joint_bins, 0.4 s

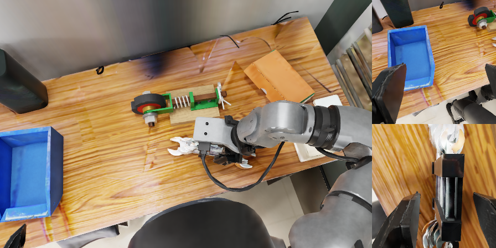R joints -62 -64 52 -30 77 71 3, 223 -95 49, 12 32 -94, 92 -40 -2, 53. L joints 41 64 106 -35 -63 85 -59, 156 284 236, 75 -31 -58, -34 -94 6, 80. Camera 87 15 698, 30 -8 -95, -27 -96 0

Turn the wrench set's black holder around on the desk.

131 134 132 132 122 125 127 166 128 128 128 128 128 128 128 255
